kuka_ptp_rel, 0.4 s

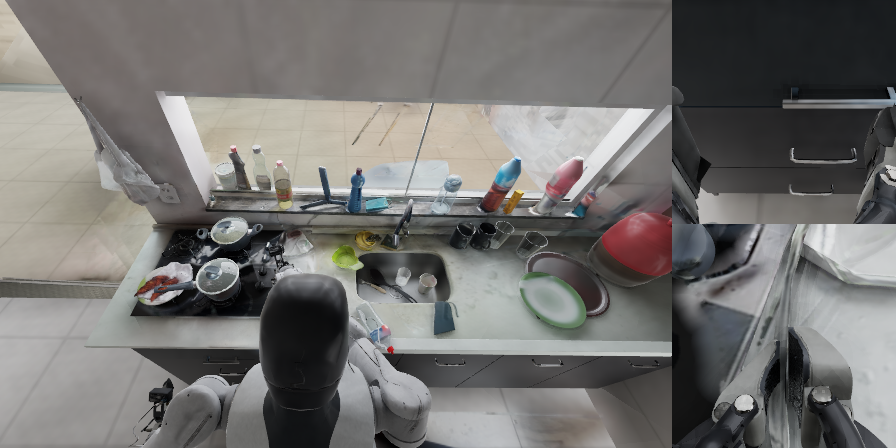R joints -25 -113 40 -33 -60 23 38, 620 172 180, 71 29 -64, 38 -93 0, 4. L joints -37 53 83 -79 54 -13 55, 153 505 66, 98 -1 -20, -1 -100 0, 100. Camera -114 -54 1291, 67 -2 -74, 0 -100 3

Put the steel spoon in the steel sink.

R: PTP_REL {A1 0.25, A2 6.40, A3 -4.14, A4 -14.95, A5 1.84, A6 4.76, A7 10.04}
R: GRIP(0.0)
L: GRIP(100.4)
